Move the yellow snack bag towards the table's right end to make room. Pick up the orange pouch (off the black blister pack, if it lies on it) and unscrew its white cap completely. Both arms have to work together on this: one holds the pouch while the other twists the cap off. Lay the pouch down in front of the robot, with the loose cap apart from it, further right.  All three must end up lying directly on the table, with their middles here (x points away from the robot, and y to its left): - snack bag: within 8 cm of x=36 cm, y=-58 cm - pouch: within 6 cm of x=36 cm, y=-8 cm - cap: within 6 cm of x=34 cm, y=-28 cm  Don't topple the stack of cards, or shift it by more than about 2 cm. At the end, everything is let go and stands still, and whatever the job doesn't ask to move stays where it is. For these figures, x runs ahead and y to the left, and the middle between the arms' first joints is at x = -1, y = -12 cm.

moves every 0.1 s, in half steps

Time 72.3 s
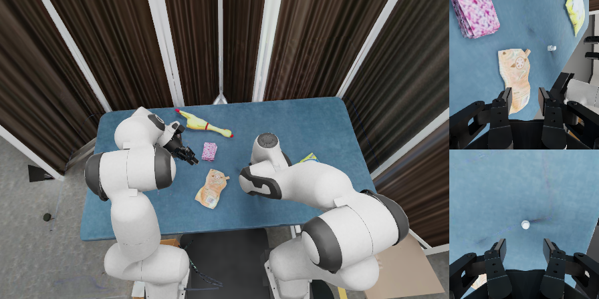C562 R535784364502600502527501404050e565647278 L466785384566566464558425469036e439662320

R499502503
hold
hold
hold
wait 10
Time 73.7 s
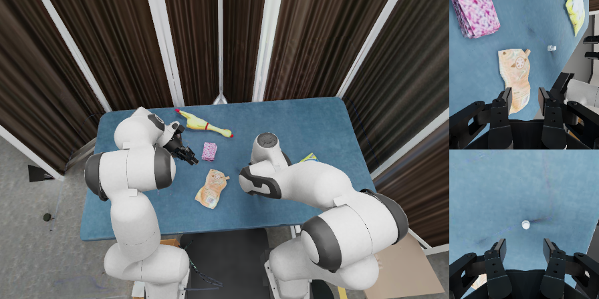C562 R535784364502600502527501404050e565647279 L466785384566566464558425469036e439662320

done
